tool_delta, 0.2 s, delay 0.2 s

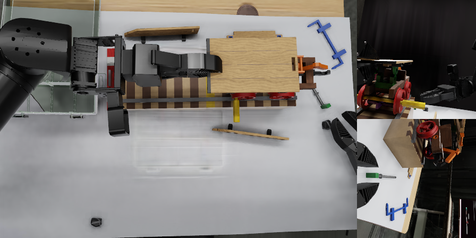R 429 657 43, -53 26 81, 83 -1 55, 24. L 115 539 131, 99 -11 1, 11 99 -8, 4. Camera 699, 9 99 7, 100 -9 0

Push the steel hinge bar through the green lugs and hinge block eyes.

R500500500500500500499 L500496501501500500496
